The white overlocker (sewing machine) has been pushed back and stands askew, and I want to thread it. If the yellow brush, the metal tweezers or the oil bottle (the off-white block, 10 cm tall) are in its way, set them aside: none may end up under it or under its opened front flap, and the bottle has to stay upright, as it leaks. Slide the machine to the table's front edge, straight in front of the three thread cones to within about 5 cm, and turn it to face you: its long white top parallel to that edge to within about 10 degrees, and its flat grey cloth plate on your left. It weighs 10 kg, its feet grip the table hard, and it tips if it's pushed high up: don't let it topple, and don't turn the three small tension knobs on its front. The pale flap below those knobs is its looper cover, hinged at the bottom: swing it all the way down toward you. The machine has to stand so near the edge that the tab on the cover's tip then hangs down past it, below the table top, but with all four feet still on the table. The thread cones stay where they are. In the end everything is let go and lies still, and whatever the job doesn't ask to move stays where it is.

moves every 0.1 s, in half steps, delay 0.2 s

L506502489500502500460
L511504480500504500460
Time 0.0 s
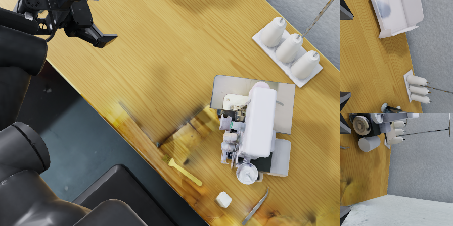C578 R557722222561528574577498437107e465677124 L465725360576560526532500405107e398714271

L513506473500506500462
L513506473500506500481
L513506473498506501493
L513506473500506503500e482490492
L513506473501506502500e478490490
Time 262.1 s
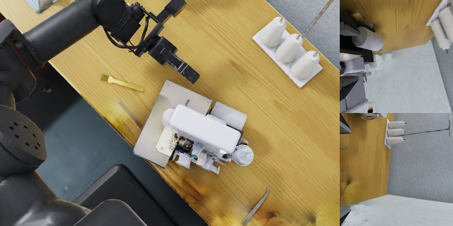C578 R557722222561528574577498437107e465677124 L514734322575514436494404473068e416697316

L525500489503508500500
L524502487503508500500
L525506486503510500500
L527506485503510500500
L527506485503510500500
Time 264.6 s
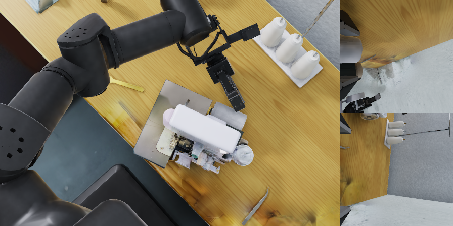C578 R557722222561528574577498437107e465677124 L541744307547526416484408463068e456692318

L510502494
L509504495502504499500
L509506495
L510504494503504500500
L508504493
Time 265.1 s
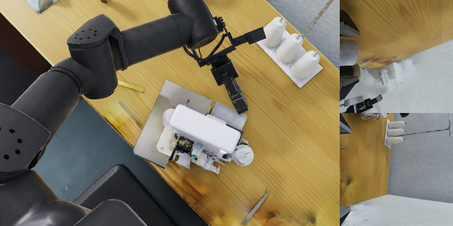C578 R557722222561528574577498437107e465677124 L543746306544526414483409463068e461691316

L510502494
L508506493500504500500
L508504493
L510504494503504500500
L509504495
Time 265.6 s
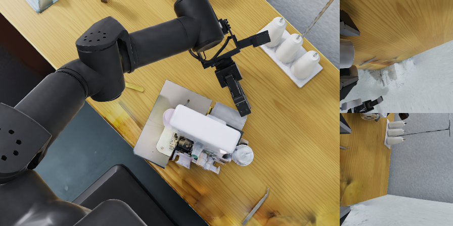C578 R557722222561528574577498437107e465677124 L545747305542527413482409463068e465691315

L506502495
hold
hold
hold
hold
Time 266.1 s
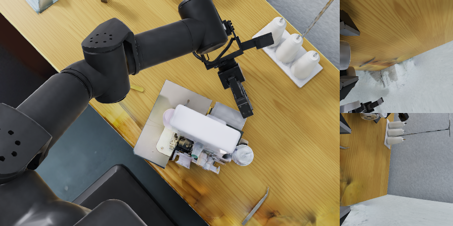C578 R557722222561528574577498437107e465677124 L546748304541528413481409462068e467690314

L499504493
L497506487501502502500
L493506485
L495506488
L494506490
L495506488
L495506491
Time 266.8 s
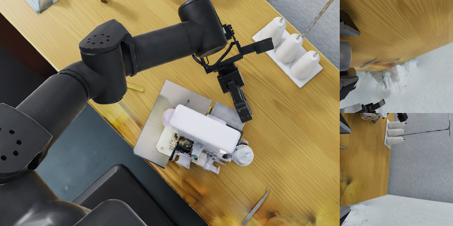C578 R557722222561528574577498437107e465677124 L546749302540529413481410461068e465691314

L496504493
L495504494
L495504491
L495504491
L495504491
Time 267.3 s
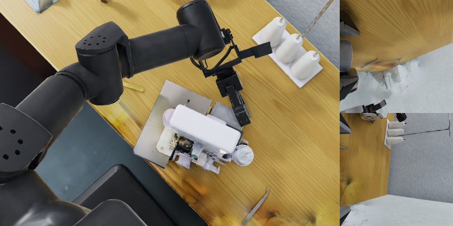C578 R557722222561528574577498437107e465677124 L545750299540529413481410461068e463693314

L493504492
L495504494
L496504493
L495504491
L495502494
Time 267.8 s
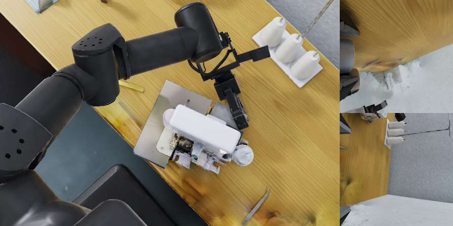C578 R557722222561528574577498437107e465677124 L544751298540529413481410461068e461694314

L496502498500502500460
L500500500500502500460
L500500500500500500460
L502498499499500498460
L502498499499500498460
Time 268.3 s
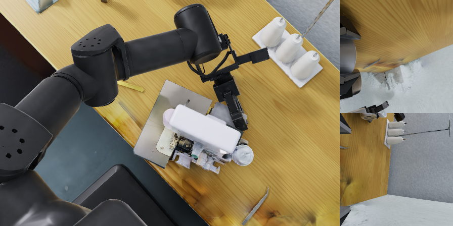C578 R557722222561528574577498437107e465677124 L543752297539529413481410461056e461695313

L502498499500500500460
hold
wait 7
L507482496502500496490
L515464495503500492490
L520448496501502489490
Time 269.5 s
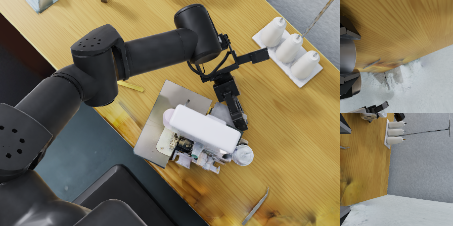C578 R557722222561528574577498437107e465677124 L543752297539530413482410460056e460695314

L529430491501504486490e492492512
L535414485500504482490e494492511
L537408484497504479490
L538400483496504477490e492490512
L537398481493504477490e495492510
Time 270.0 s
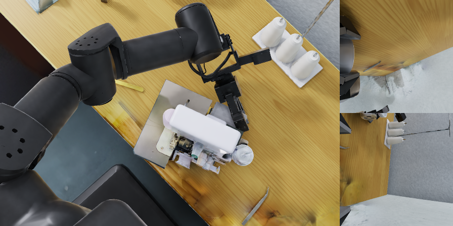C578 R557722222561528574577498437107e465677124 L544752297539535415482412456057e459695314

L538396470493510477490e499490508
L535398459486514478490e512488505
L537398442486518478490e514490501
L538398443490520477490e513490502
L537398430487524479490e521488500
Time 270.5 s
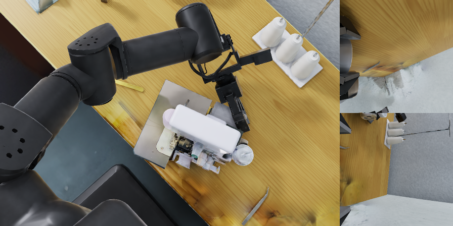C578 R557722222561528574577498437107e465677124 L544752297539536415482413455056e459695314

L540402418490530479490e531484497
L538404406489534478490e539482493
L539402402484534479490e539486490
L539402405480528480490e535488491
L538402403480528480490e530490492
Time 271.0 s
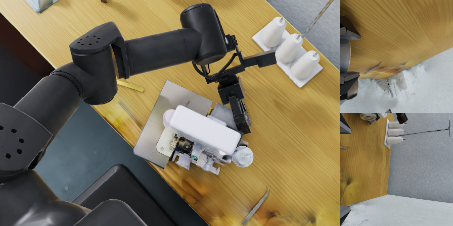C578 R557722222561528574577498437107e465677124 L545752296536539415480414453056e460694314

L539404402489534481490e539484493
L539406389480532480490e541488486
L537404391479532482490e538488488
L539406389486536481490e546482489
L538406388479530482490e536490487
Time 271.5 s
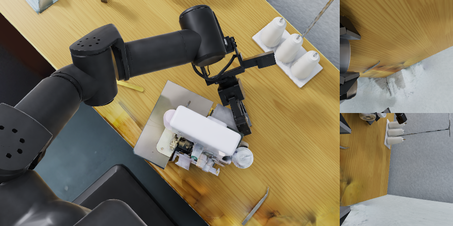C578 R557722222561528574577498437107e465677124 L545752295537537415480413454056e460695314

L538408385481532482490e538490486
L538410385486536483490e545484488
L538410385481532482490e539488487
L538412382484536485490e548482488
L536410386477530483490e541490486
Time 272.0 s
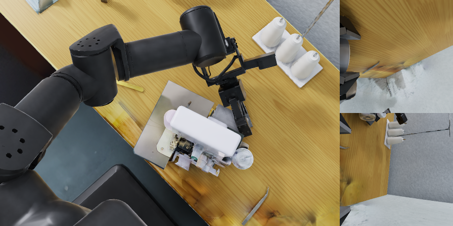C578 R557722222561528574577498437107e465677124 L546752294536538415479414453056e460695314

L538412382481536485490e551482485
L538412379478532484490e545488485
L537414378480536486490e555482484
L538412382474528483490e541490483
L536412386473526484490e537492484
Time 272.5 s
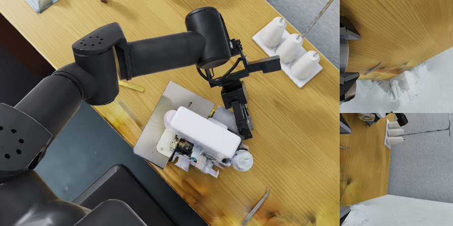C578 R557722222561528574577498437107e465677124 L546752293534541415478416451057e461694314

L500500500500500500490
L500500500500500500490
L500490521497494497490
L500492521
L499492520
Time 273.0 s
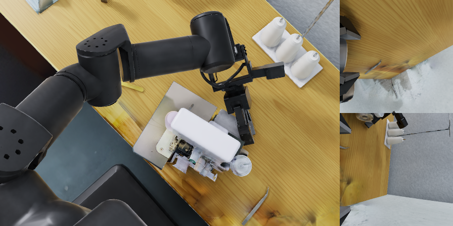C578 R557722222561528574577498437107e465677124 L547752289531541414476416451056e463694313

L500492518
L500492518
L500492518500498500514
L500492518500498500512
L500494518500498500509
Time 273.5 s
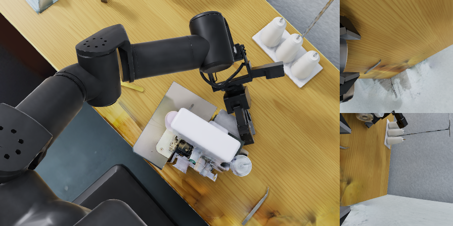C578 R557722222561528574577498437107e465677124 L547752290531540414476416452057e463694313

L498502507
L498504504
hold
hold
L496500498496500501500
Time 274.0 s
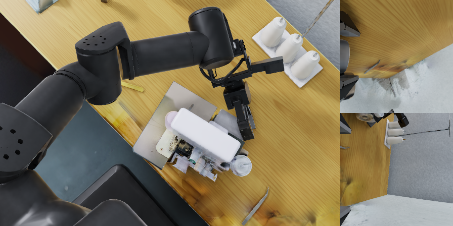C578 R557722222561528574577498437107e465677124 L547751292532540414476416452066e463693314

L493502498490500501500
L492504497490502501500
L492506497491502502500
L492502497490502501500
L490504498490502501500
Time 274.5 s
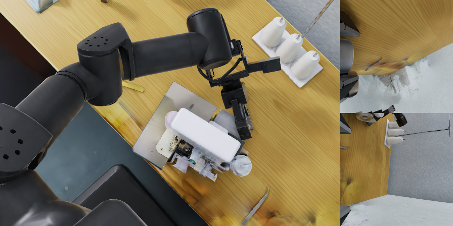C578 R557722222561528574577498437107e465677124 L546751292532536412477413456066e463693313

L490506498491502502500
L492504497491500502500
L496502498
L497502497
L497504497
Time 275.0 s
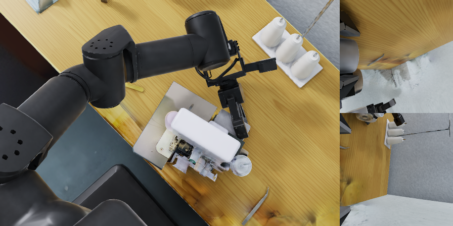C578 R557722222561528574577498437107e465677124 L544751292530528409477410464066e465693312

L497504497
L497504497
L497502497
L497502497
L497502497
L497502497
L497502497
L500502500498502501460
L501502502498502501460
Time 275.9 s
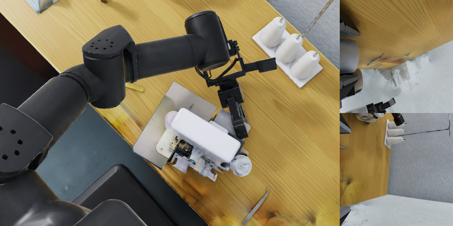C578 R557722222561528574577498437107e465677124 L544751292531528409477410464067e465693312

L502500499498500501460
L502504499501500502460
L502504499501500502460
L502504499501500502460
L500504500
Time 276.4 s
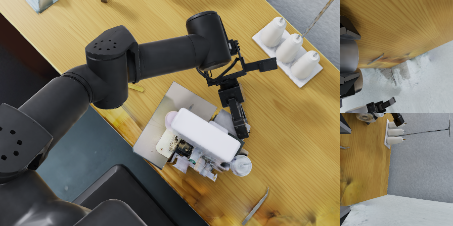C578 R557722222561528574577498437107e465677124 L544751292530527408477409466056e467693312

L500504500
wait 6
L506490498500500497490
L510476499500500494490
L514464498499500493490
L520454496496502490490
L525442492494502487490
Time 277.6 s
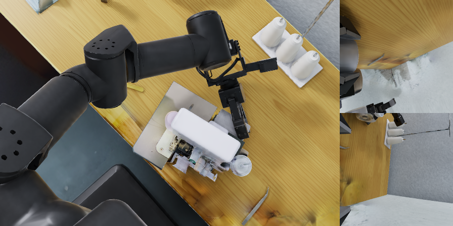C578 R557722222561528574577498437107e465677124 L544751292530529409477410464056e466693312

L531430489491502484490
L534426487488502484490
L537422484487502482490
L536424477487502482490
L533426471484502482490
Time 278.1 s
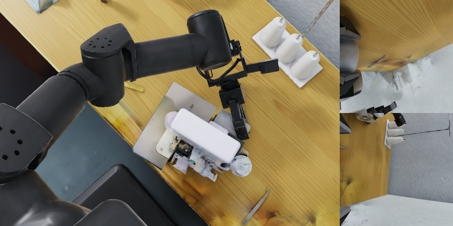C578 R557722222561528574577498437107e465677124 L544751291529533410477411460057e465693313

L534426463483506483490
L531428457483510483490
L532430451483514483490
L532430448484516485490
L530432450484516488490
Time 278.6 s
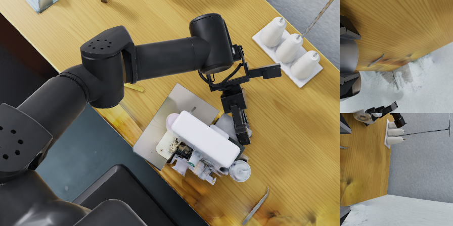C578 R557722222561528574577498437107e465677124 L545751287527533409476411461057e465694312

L529434454484514488490
L529434457485514486490
L527434458485514486490
L527436455484516488490
L527436455484516488490
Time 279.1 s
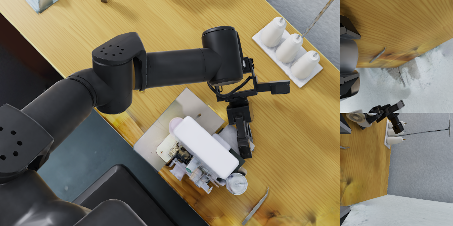C578 R557722222561528574577498437107e465677124 L545751279518532407472411464057e470693309

L526436456487514488490
L525436452487514488490e526480496
L524438445484516488490e529478493
L527430439481518487490e532480491
L523438451485514489490
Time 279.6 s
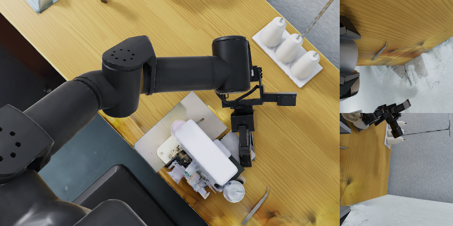C578 R557722222561528574577498437107e465677124 L545751274510532406470411466057e474692307

L525436441482516489490e532480488
L520452450482512492490e528482489
L519456470485506492490
L520460483488504492490
L519464486486502493490
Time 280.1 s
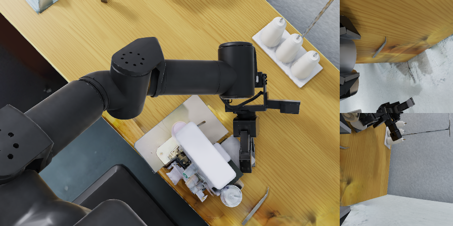C578 R557722222561528574577498437107e465677124 L545751271504531405468410469057e477691305

L518468487489500494490
L518472490492500494490
L516476491492500494490
L516478494493500495490
L515480495493500495490
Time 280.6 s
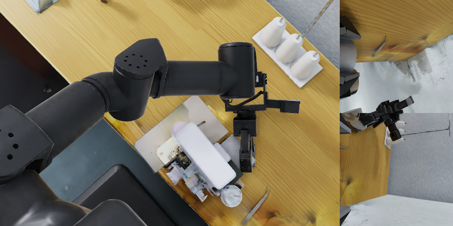C578 R557722222561528574577498437107e465677124 L545751271504528404469409472057e478690304

L513484497496500495490
L511486498
L513490499
L511494501497498497490
L510496502
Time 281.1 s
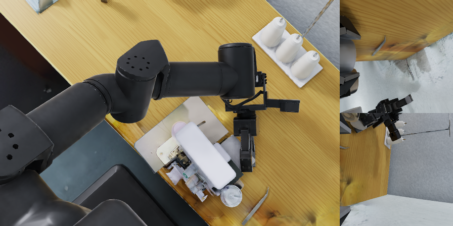C578 R557722222561528574577498437107e465677124 L545751271504526404469409474056e479690303

L508500506e511488501
L508504503502498499490e510488499
L505508506
L505508506
L505506506
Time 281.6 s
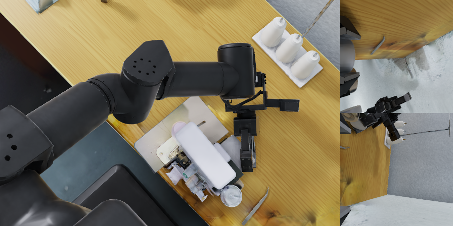C578 R557722222561528574577498437107e465677124 L545751271505524403469408476056e481689302

L507506508
L505506509
L500500500500500500490
hold
L498498501
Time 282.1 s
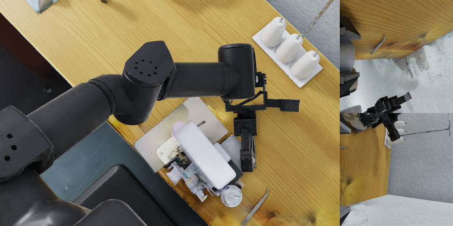C578 R557722222561528574577498437107e465677124 L545751271505523403469408476056e481689302

hold
hold
hold
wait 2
L500498500500500500514
L500498500500500500514
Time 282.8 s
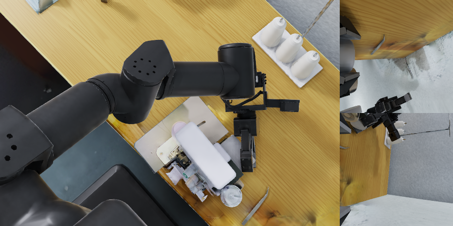C578 R557722222561528574577498437107e465677124 L545751271505524403469408476056e481689302

L500498503500500500512
L501500502
hold
hold
hold
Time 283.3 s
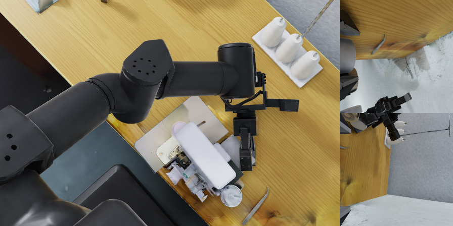C578 R557722222561528574577498437107e465677124 L545751271505524403469408476069e481689303

L508494506511508491513
L515490514521516484513
L516462534515500484509
L512442548505484488500
L497426564493472495500
